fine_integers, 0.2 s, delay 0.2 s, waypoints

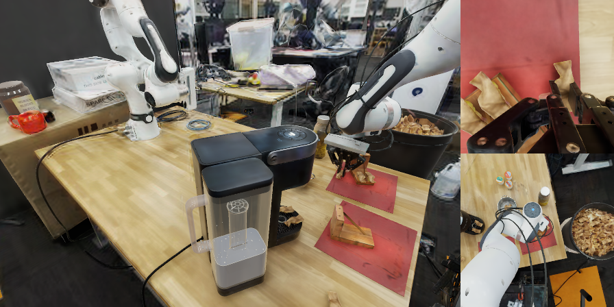R 587 -195 19, -1 1 -100, 99 16 -1, 16. Camera 264 598 542, 69 -52 -50, -61 -79 -2
58734,-19481,1899,-20264,-23862,-36,1585

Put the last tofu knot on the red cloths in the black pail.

61792,-20342,10403,-20218,-23925,28,1
